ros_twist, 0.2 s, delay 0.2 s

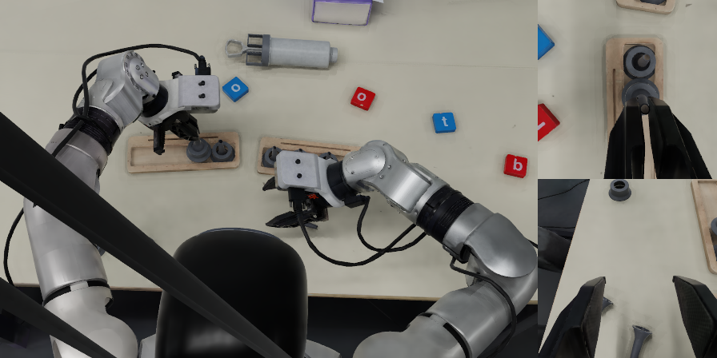R 267 -11 88, -12 79 -61, 99 15 0, 50. L 379 112 73, 2 -45 -89, -99 -11 3, 6. Camera -77 -31 955, 40 3 -91, 7 -100 0

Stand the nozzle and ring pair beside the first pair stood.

right_twist: {linear: {x: 0.000, y: 0.000, z: 0.000}, angular: {x: 0.00, y: 0.00, z: 0.00}}
right_gripper: {position: 0.050}
left_twist: {linear: {x: -0.001, y: -0.002, z: -0.001}, angular: {x: 0.00, y: 0.00, z: 0.00}}
left_gripper: {position: 0.000}
